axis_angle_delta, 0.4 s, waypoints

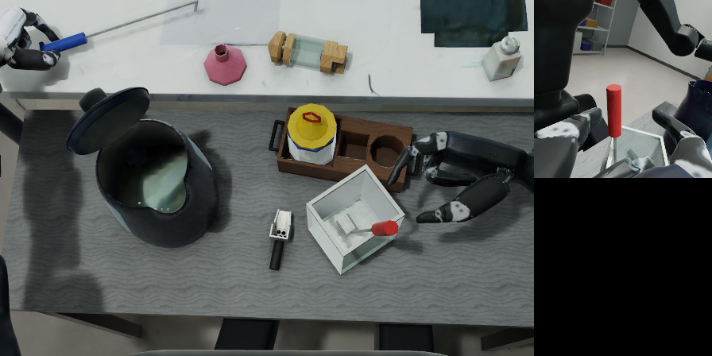R 359 -98 133, -63 77 -10, 73 63 27, 45, tips -1 95 168, -4 159 182, -10 98 117, -31 99 119, -48 100 120. L 612 395 27, 14 -42 -90, 96 29 1, 15, tips -7 115 157, -7 157 166, 8 110 110, 33 113 109, 41 115 111. Camera 148 -3 849, 31 9 -95, 5 -100 -8

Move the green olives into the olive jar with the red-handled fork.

right position: 0.0 0.0 0.0; gripper: 5.0; thumb: 0.0 0.0 0.0; index: 0.0 -0.1 0.0
left position: 0.1 -0.2 -1.4; rotation: -0.94 -0.02 0.34 0.4; gripper: 0.0; thumb: 0.0 0.0 0.0; index: 0.0 -0.1 0.0; middle: 0.0 0.0 0.0
